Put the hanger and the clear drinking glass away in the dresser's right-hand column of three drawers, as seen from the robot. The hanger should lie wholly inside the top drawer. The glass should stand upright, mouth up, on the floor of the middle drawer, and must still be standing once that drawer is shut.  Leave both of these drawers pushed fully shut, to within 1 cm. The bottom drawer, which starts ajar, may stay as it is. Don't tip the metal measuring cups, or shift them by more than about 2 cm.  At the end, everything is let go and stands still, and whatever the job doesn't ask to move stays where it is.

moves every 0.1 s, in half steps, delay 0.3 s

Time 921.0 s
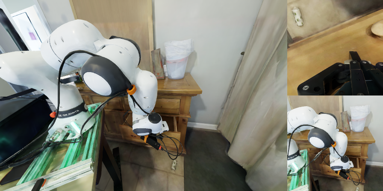C527 R510668382502592539418480554000e481511325

R529496596510502500500
R530494602510502500500
R526494587508502501500
R529494596508502501500
R530494604508502501500
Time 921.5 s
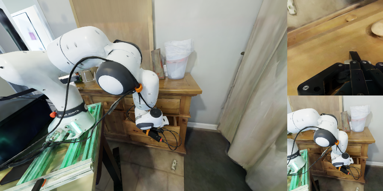C527 R514668397503591541418479553000e483514333

R528494592508502501500
R529494596508502499500
R528494592508502501500
R525494581508502501500
R522494575506502501500
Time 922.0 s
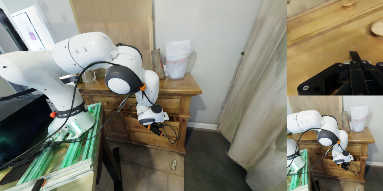C527 R518668410504590544418478553000e484517340

R522494566506502501500
R518494552
R516494549
R515494545
R515494543
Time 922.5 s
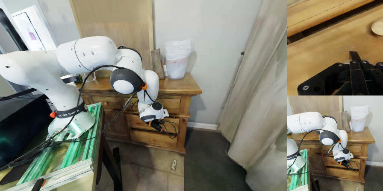C527 R520668420505589546418478553000e484519346

R512494538
R512494538
R514494539
R514494541
R514494541
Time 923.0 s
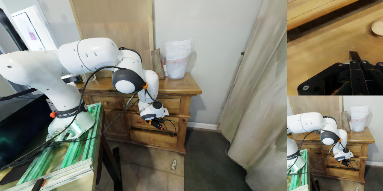C527 R521668424505589546418478553000e484520349

R513494534
R511494530
R511492530
R511492530
R511492530
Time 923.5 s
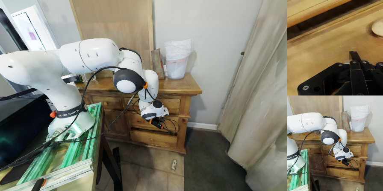C527 R522669426505589546418477553000e484521351

R511490530
R511490530
R509490530
R509490530
R509490530
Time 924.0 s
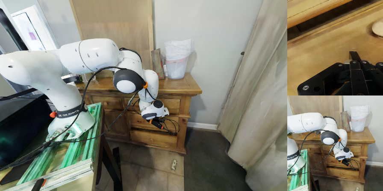C527 R522669426504589546418477553000e484521351

R509490530
R509490530
R509490530
R505484509502500500514
R498480488502500500509
R490470462500500500524
R477460440498498502515
R471454414496498501515
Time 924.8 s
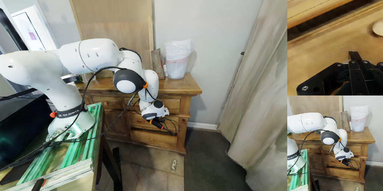C527 R523669426504589546419477553008e484520350

R467422391488496502532
R463392377482494501527
R466402399484492499540
R465388403482494501537
R461382404479496503528
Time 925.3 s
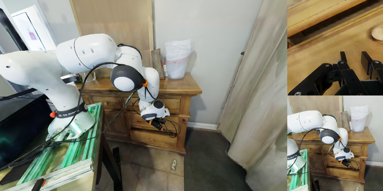C527 R521665418504590544420476555035e485515346

R460392408479498505529
R460402412481500505519
R463430431483500505509
R466454446487500504500
R471474457491500505500
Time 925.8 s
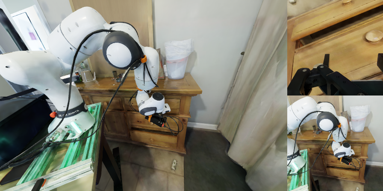C527 R520649407503593537418481554082e484496345

R474484461493500505500
R478488464493500505500
R479488464493500503500
R485486469493500503500
R489486480
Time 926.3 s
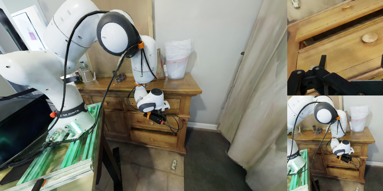C527 R518644404503594534418482555087e482487345

R493490491
R498494498
R500500502
R501504504
R501506504
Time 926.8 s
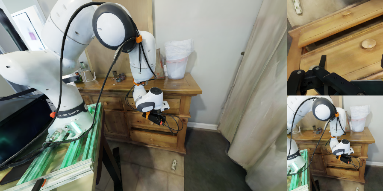C527 R515642399501595531418483555087e481484345

R502506502
R504506503
R504506501
R504506501
R504506503
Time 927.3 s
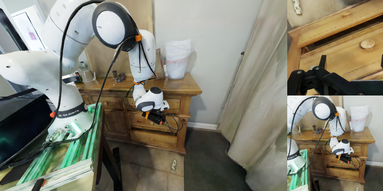C527 R515641399501595531418483555087e481483345

R504506503
R504506503
R504506503
R504504503
R502504502
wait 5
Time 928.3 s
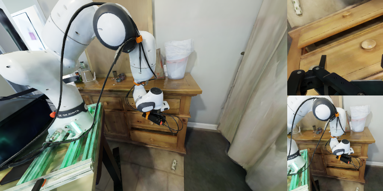C527 R515642399501595531418483555087e482484345

hold
hold
hold
hold
hold
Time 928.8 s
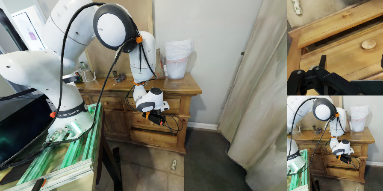C527 R515642399501595531419483555087e482484345

done
